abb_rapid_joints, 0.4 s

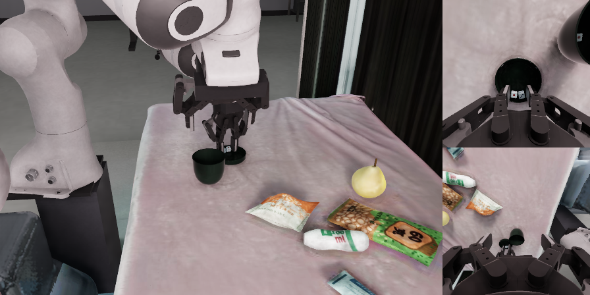R joints 69 -33 -42 -154 -3 139 75, 342 -2 251, -2 38 -93, -100 -5 0, 85. L joints -12 10 20 -157 -13 165 44, 384 325 27, -1 0 -100, -93 -37 1, 29. Camera 302 -596 538, 6 87 -49, 100 -7 0
T_ROB_R: MoveAbsJ [69.1,-33.1,-42.2,-154.5,-3.1,139.4,74.6], vmax, fine, tool0;
T_ROB_R: g_MoveTo 84.8;
T_ROB_L: MoveAbsJ [-12.2,9.7,19.7,-156.6,-13.2,165.2,43.5], vmax, fine, tool0;
T_ROB_L: g_MoveTo 29.4;

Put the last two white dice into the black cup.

T_ROB_R: g_MoveTo 85.0;
T_ROB_L: MoveAbsJ [-13.0,7.8,21.2,-157.0,-10.4,163.9,41.5], vmax, fine, tool0;
T_ROB_L: g_MoveTo 0.0;
